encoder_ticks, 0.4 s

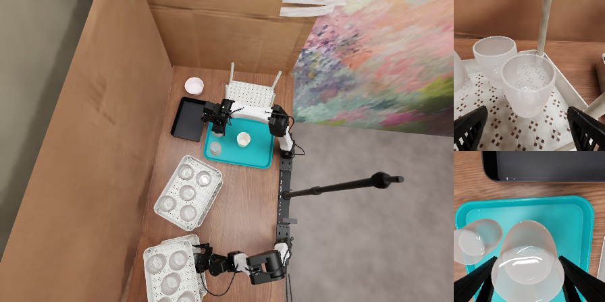R joints -13 113 98 -67 -4 -6, 413 -332 140, 18 2 -98, -10 -99 -3, 60. L joints 18 113 39 49 19 7, 456 347 73, 92 -3 -39, -2 -100 4, 84. Camera 314 125 1310, 3 -27 -96, -99 -11 0
1905,3339,3168,1286,2005,1983,60,2257,3329,2491,2608,2260,2130,84

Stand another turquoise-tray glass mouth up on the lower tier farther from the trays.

1861,3174,3018,1365,1888,2016,41,2266,3140,2424,2428,2335,2025,90
